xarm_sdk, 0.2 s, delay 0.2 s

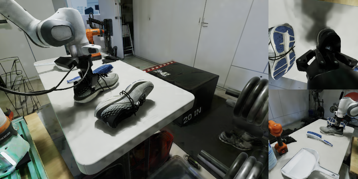R 380 -20 57, 2 -12 -99, -6 99 -12, 22. Camera 134 -600 403, 58 63 -51, 73 -69 -3
arm.set_servo_cartesian([379.9, -20.0, 57.4, -172.9, 0.4, -176.2])
arm.set_gripper_position(214)

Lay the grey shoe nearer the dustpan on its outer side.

arm.set_servo_cartesian([379.0, -19.0, 108.8, -173.2, 0.0, -176.1])
arm.set_gripper_position(1)
